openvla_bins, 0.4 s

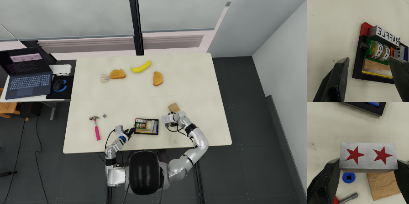R 112 127 1042, -30 28 91, -21 -95 22, 62. L -156 187 1036, 33 -42 84, 82 -32 -48, 48. Camera 1104, 0 -35 -94

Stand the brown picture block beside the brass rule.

87 134 125 110 88 163 154 106 136 122 132 72 117 149
